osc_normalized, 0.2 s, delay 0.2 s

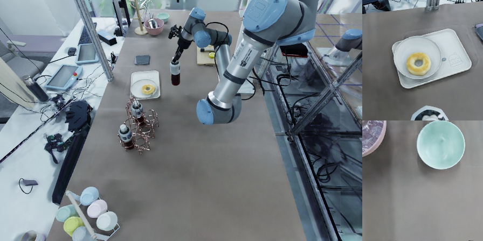R 476 -883 238, -1 -9 -100, -5 -99 9, 87. L 455 122 300, 43 -7 -90, -17 -99 0, 31. Camera 382 1117 1027, 2 -58 -81, -100 -3 0

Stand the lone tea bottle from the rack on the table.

[0.000, 0.000, 0.000, 0.000, 0.000, 0.000, -1.00, -0.033, -0.085, -0.167, 0.000, 0.000, 0.000, 1.00]
